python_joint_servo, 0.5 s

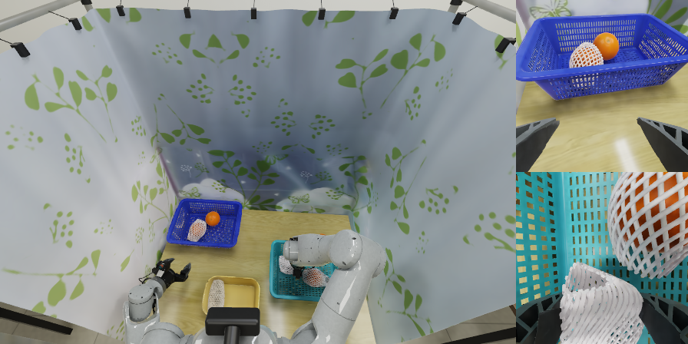R joints 40 -64 -76 -116 -104 -30 -12, 374 -231 58, 15 -12 -98, -98 10 -16, 61. L joints 118 -78 -124 -134 0 49 -48, 356 306 119, 79 -22 -58, -26 -97 1, 79. Camera -47 -69 1170, 68 2 -74, 2 -100 -1
right.servo_j([0.698, -1.120, -1.329, -2.019, -1.822, -0.528, -0.206])
right.gripper.move(0.061)
left.servo_j([2.066, -1.363, -2.164, -2.331, 0.003, 0.856, -0.835])
left.gripper.move(0.079)

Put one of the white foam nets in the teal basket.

right.servo_j([0.663, -1.123, -1.324, -2.004, -1.823, -0.524, -0.188])
right.gripper.move(0.078)
